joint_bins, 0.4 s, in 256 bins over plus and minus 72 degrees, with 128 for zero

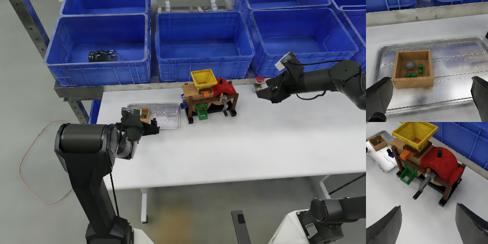R joints -7 77 -63 49 52 -70, 357 -193 251, 56 53 -64, 68 -73 0, 59. L joints -8 105 -33 8 -40 -4, 420 224 69, 87 -20 -46, -23 -97 -1, 86. Camera -137 126 733, 62 -7 -78, -11 -99 0

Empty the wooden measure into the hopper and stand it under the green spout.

128 128 128 128 128 128 152 130 137 121 129 128 128 221
